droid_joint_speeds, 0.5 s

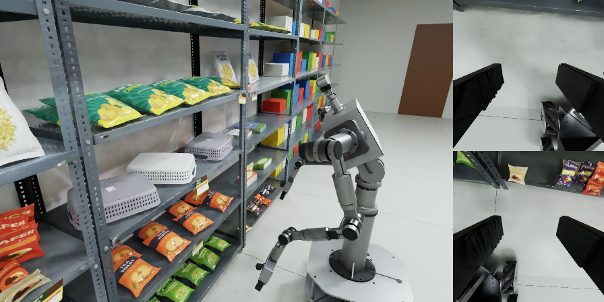R joints 117 -89 -58 -78 10 52 -10, 525 -426 -424, 32 -3 -95, 0 -100 3, 72. L joints 69 102 -101 -80 13 44 -18, 453 432 -441, 32 -1 -95, -2 -100 0, 72. Base. Head 0 29. Camera 209 1449 615, 36 -87 -34, -92 -39 0

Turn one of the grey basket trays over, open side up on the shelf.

[0.00, 0.00, 0.00, 0.00, 0.00, 0.00, 0.00, 0.00, 0.00, 0.00, 0.00, 0.00, 0.00, 0.00, 0.00, 0.00, 0.016, -0.046, 0.004, 0.00, 0.00]
